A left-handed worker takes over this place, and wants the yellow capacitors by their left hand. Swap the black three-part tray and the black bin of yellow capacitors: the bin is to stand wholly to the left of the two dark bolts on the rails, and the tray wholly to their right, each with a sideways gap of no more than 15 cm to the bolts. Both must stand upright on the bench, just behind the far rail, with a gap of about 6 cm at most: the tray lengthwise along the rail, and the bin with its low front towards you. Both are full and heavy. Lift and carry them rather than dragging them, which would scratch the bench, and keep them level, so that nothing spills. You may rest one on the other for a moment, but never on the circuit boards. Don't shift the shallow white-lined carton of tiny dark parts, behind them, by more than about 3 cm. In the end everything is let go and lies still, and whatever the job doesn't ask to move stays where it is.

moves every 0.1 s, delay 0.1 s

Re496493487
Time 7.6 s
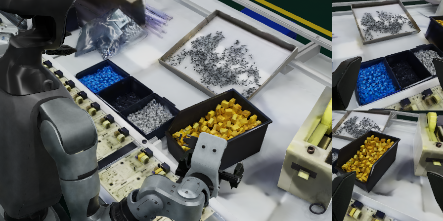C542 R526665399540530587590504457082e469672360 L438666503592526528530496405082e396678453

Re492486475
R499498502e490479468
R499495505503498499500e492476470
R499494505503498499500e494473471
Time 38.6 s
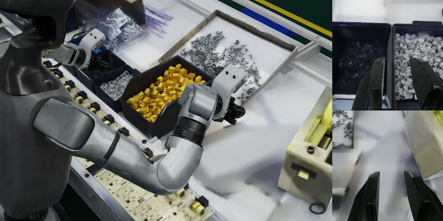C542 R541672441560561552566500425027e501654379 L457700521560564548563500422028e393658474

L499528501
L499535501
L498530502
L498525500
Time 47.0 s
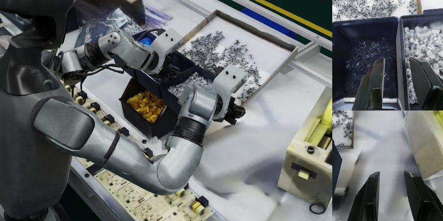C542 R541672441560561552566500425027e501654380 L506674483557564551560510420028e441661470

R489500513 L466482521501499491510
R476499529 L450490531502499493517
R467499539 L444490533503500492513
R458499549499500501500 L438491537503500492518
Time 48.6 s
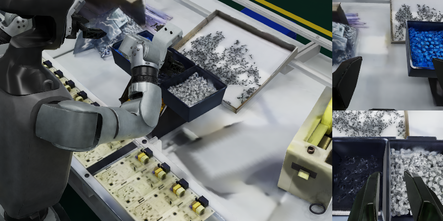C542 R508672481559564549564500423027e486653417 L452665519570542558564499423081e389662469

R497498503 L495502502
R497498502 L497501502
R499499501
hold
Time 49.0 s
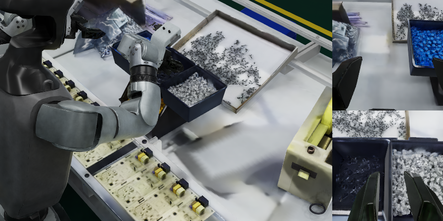C542 R507671482559564549564500423027e486653417 L451665519569543559565500424081e389661469

hold
hold
R499509500
R499518500
R499530499500501500500
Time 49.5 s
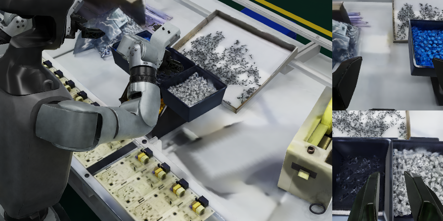C542 R507673482559563550564500424027e486654417 L451665520569543559565500424081e389661469

R499536499
R500532499500502499500
R500524500
R500513500500501500473
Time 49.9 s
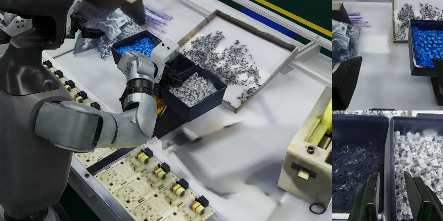C542 R507683481560563549563500423027e484659415 L451665520569543559565500424081e389661469

R500507499499501500473
R498507498498500501485
R499506497498500501491
R499506498498500501491
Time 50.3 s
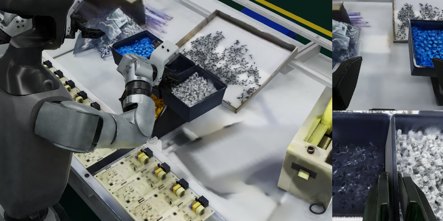C542 R507684482561562549563500422009e483659415 L451665520568543559565500424081e389661469

R499506498498500501491
R499500498500501503491
R499494499503501506491
R499487500505502509491
R499481502508503509490
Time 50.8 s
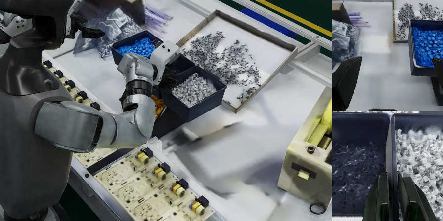C542 R506684482559564549562502422009e483659415 L451665520568543559565500424081e389661469

R500476504509503508490
R501470506511503507490
R502471508510503504490
R503474509509502501491
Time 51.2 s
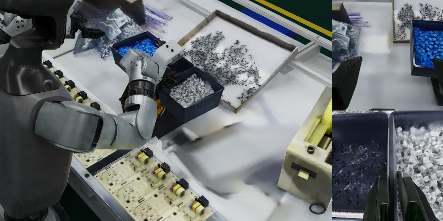C542 R506683480554570548559510420009e484660414 L451665520568543559565500424081e389661469

R502475511510501499491
R501475512510500499491
R501475512510500499491
R501475512510500499491
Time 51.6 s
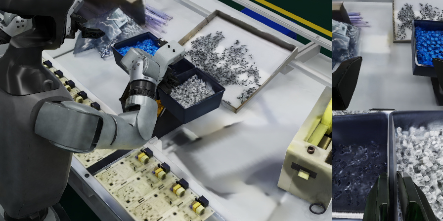C542 R506683479553570547558510419009e484659414 L451665520568543559565500424081e389661469

R501478511509500499491
R500483509507500499490
R500492504503500499490
R501498501
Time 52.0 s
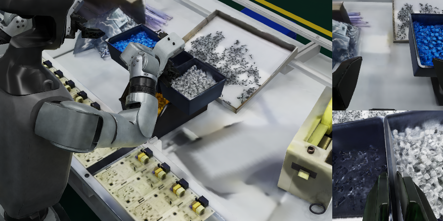C542 R506677482554566553558516420009e484658415 L451665520568543559565500424081e389661469

hold
hold
hold
R505500492
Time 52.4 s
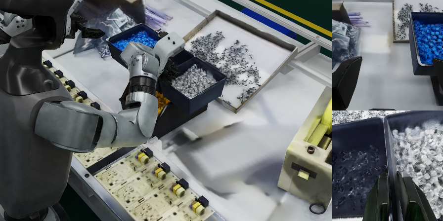C542 R506677482554565552558516420009e485658414 L451665520568543559565500424081e389661469

R509501484
R514500470
R518501461499500502491
R523500452
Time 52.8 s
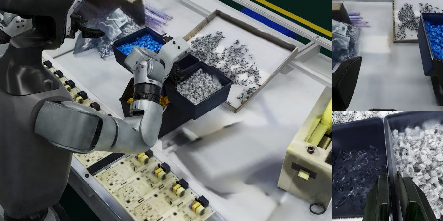C542 R511677475556565552557516419009e487661409 L451665520568543559565500424081e389661469

R524499449
R526498445501499501490
R525498445
R527498445502500502490
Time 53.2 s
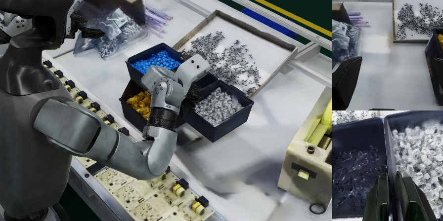C542 R521678456557566550555514418009e492664394 L451665520568543559565500424081e389661469

R527498445502500502490
R528499445502500503490
R530499446
R531500447e498491464
